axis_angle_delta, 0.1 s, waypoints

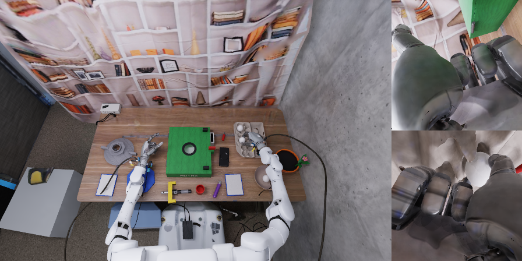R 687 -376 51, 19 35 -92, -94 35 -7, 41, tips -52 -139 232, -50 -190 233, -19 -138 132, 1 -142 128, 18 -151 119. L 646 193 146, 37 -93 2, 83 32 -46, 94, tips -91 113 220, -95 225 217, -42 139 132, -21 145 131, -2 149 119. Camera 58 -13 1304, 49 -2 -87, -1 -100 1

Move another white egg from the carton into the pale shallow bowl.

right position: 0.0 -0.1 0.0; rotation: 0.11 0.62 -0.78 0.5; gripper: 2.7
